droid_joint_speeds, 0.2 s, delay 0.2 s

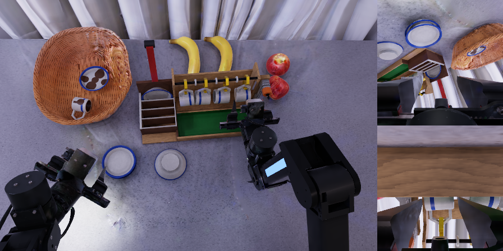R joints 8 142 56 76 8 0, 539 -193 63, 98 1 -18, -1 100 1, 53. L joints 4 77 30 6 20 35, 351 224 166, 74 -28 -61, 52 81 26, 60. Camera 156 18 804, 40 -5 -92, -9 -100 1

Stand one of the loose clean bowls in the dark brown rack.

[-0.04, -0.59, -0.67, -0.09, -0.03, 0.67, 0.37, -0.58, 0.78, 0.69, -0.50, -0.03, 0.03, 0.23]
